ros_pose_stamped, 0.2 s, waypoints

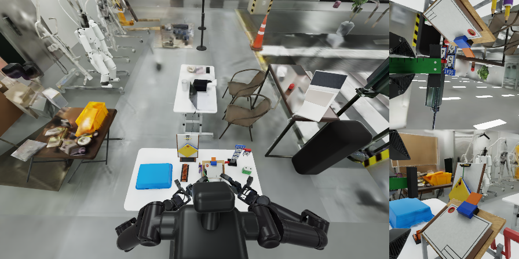R 349 -138 300, 62 72 -30, -18 -24 -95, 98. L 339 -31 301, 62 -79 0, 10 7 99, 26. Camera -81 67 1420, 62 -1 -79, 1 -100 2
right_pose: {position: {x: 0.3493, y: -0.1383, z: 0.2999}, orientation: {x: -0.759, y: 0.272, z: -0.212, w: 0.553}}
right_gripper: {position: 0.0985}
left_pose: {position: {x: 0.3392, y: -0.0306, z: 0.3010}, orientation: {x: 0.654, y: 0.272, z: 0.191, w: 0.680}}
left_gripper: {position: 0.0256}

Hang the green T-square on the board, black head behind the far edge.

right_pose: {position: {x: 0.3425, y: -0.1676, z: 0.2968}, orientation: {x: -0.741, y: 0.298, z: -0.239, w: 0.553}}
right_gripper: {position: 0.0977}
left_pose: {position: {x: 0.3463, y: -0.0318, z: 0.2998}, orientation: {x: 0.677, y: 0.265, z: 0.218, w: 0.651}}
left_gripper: {position: 0.0128}
